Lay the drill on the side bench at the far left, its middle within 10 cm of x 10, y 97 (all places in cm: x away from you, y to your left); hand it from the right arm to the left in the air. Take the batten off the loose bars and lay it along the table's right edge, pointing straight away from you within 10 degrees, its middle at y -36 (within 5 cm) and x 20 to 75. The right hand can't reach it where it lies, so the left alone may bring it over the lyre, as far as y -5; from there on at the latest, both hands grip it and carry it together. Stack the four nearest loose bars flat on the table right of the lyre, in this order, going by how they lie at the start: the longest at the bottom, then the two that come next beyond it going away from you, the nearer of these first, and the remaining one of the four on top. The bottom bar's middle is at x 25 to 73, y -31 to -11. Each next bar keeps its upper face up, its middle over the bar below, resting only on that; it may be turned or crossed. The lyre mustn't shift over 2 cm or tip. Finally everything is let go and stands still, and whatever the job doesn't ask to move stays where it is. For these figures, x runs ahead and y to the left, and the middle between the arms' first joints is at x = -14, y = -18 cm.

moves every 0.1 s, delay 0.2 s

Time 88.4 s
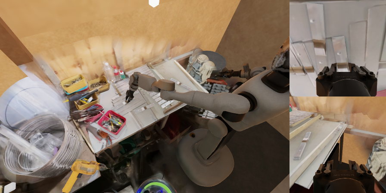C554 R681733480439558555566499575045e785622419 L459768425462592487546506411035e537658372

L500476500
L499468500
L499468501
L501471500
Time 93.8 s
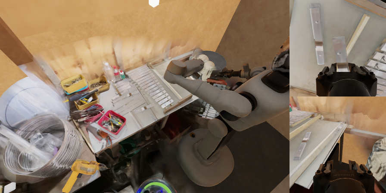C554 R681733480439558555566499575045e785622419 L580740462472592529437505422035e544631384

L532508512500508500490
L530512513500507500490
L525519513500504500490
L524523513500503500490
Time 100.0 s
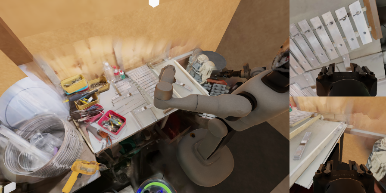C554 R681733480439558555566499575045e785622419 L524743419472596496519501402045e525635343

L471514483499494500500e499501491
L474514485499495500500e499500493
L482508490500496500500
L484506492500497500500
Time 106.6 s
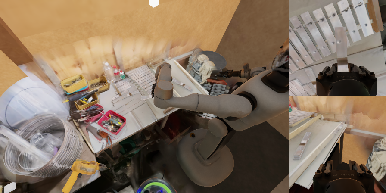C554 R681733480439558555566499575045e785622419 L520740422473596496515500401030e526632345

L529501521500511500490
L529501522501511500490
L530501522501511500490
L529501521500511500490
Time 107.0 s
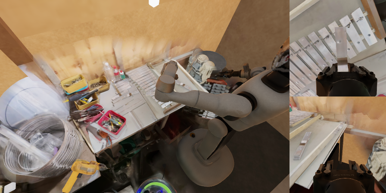C554 R681733480439558555566499575045e785622419 L531740431472596500500500400030e528631353

L529501522500511500490e509494524
L528501522500511500490e510493524
L527500521500510500490
L526500521501510500490
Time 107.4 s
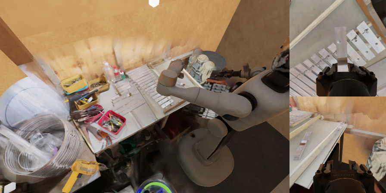C554 R681733480439558555566499575045e785622419 L544740439473596505484500401030e531630362

L527500522501511500490
L528501522500511500490
L528501523500510500490
L527500523500510500490
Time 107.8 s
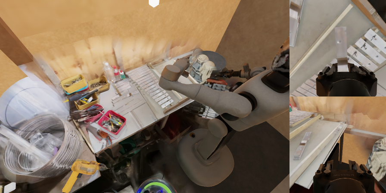C554 R681733480439558555566499575045e785622419 L555740447474596509469500405030e535629371

L527500522501510499490
L527500523501510499490
L527501522500510500490e516498521
L528500523500511500490
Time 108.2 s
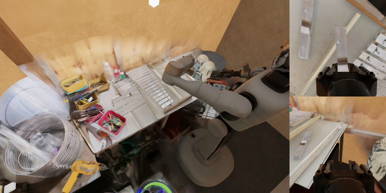C554 R681733480439558555566499575045e785622419 L567740456476596512455500411030e540629379

L526500522500510500490
L525500522501509500490
L528502522501510500490
L527506520501508500490
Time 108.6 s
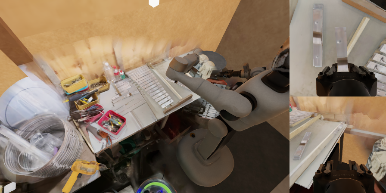C554 R681733480439558555566499575045e785622419 L578740464478596516442500418030e547629388

L526509520500507500490
L524515517500505500490
L523519517
L518524512500501500490e513526512
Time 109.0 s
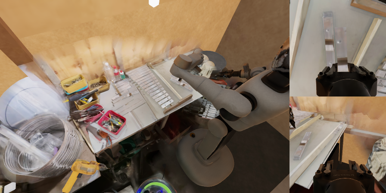C554 R681733480439558555566499575045e785622419 L590743472480596518433500426030e554632395

L513524510e510527508
L507517505
L504514504
L501514504
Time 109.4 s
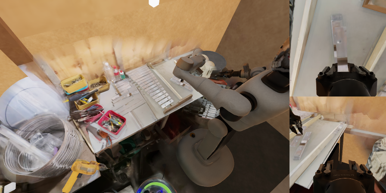C554 R681733480439558555566499575045e785622419 L597752476480596519431500427030e560640400

L501516501500501499490
L500512501e498516498
L499509501e498516497
L500509499
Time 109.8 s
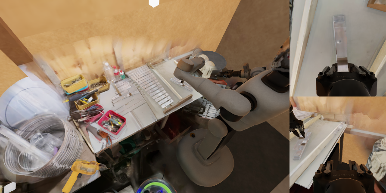C554 R681733480439558555566499575045e785622419 L598757477481596519431500428030e561644401

L500507500
L500507501
L500506501
L499506501e499511498
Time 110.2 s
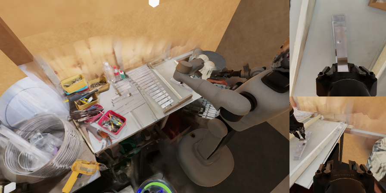C554 R681733480439558555566499575045e785622419 L598760477481596519431500428030e561648400

L499506501e499512497
L500505499500499500516
L499501500500499500516
L499500501500500500514
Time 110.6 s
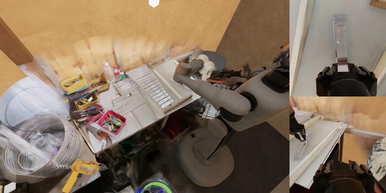C554 R681733480439558555566499575045e785622419 L598763477481596519431500428030e561651400

L500500500500500500505
hold
hold
hold
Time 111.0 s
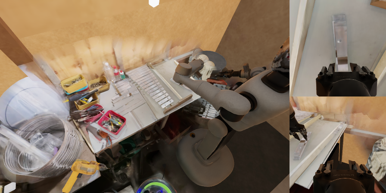C554 R681733480439558555566499575045e785622419 L598763477481596519431501428045e561651400

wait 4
L499490499
L499480498
L499468497
L500463493
L500461489
L499462486
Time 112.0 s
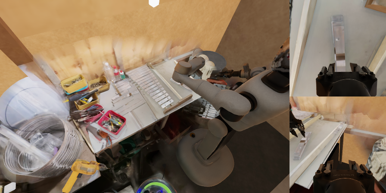C554 R681733480439558555566499575045e785622419 L597754475480596519431500427045e558646399

L499468486
L500474488
L501486493
L501495499e500492499
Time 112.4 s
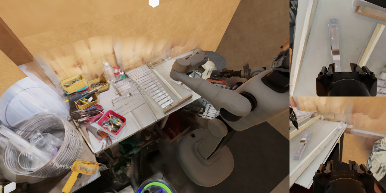C554 R681733480439558555566499575045e785622419 L596740470480596519431500427045e553638395

Le501495501
hold
hold
hold
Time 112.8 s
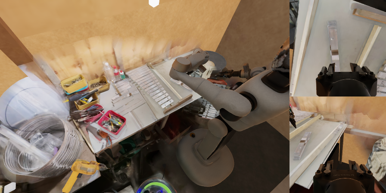C554 R681733480439558555566499575045e785622419 L597738469481596519431500428045e552636394

hold
hold
hold
hold
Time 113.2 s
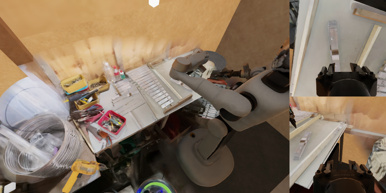C554 R681733480439558555566499575045e785622419 L597738469481596519431500428045e552636394

hold
hold
hold
hold
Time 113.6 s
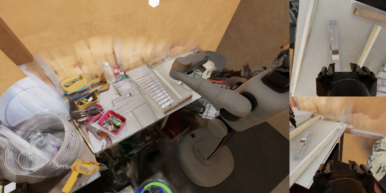C554 R681733480439558555566499575045e785622419 L597738469481596519431500428045e552636394

hold
hold
hold
hold
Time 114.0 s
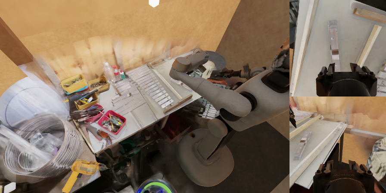C554 R681733480439558555566499575045e785622419 L597738469481596519431500428045e552636394

done
